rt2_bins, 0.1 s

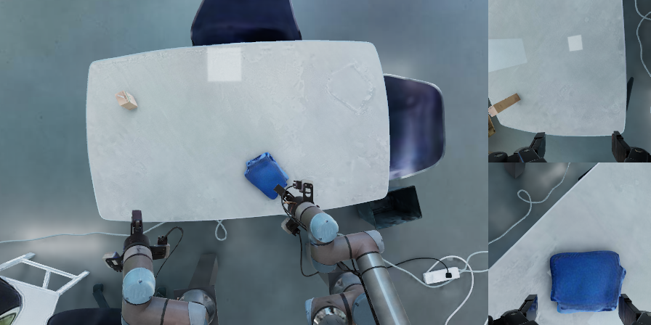R 418 -74 865, 29 26 -92, 69 61 39, 87. L 396 424 1052, 43 22 -88, -90 23 -38, 75. Camera 546 82 2284, 0 -2 -100, -10 -99 2

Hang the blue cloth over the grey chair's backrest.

0 130 130 121 128 128 127 1 128 128 128 128 128 128 36
